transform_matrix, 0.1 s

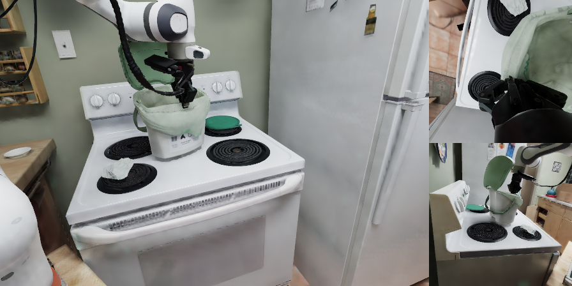R 568 130 183, 2 11 -99, 24 96 11, 5. Camera 7 -445 396, 71 57 -40, 61 -79 -6
matrix: -0.969 0.245 0.024 0.568 0.246 0.963 0.106 0.130 0.003 0.109 -0.994 0.183; gripper: 0.005

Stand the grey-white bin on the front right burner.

matrix: -0.971 0.237 0.030 0.564 0.239 0.963 0.123 0.126 0.000 0.127 -0.992 0.201; gripper: 0.000
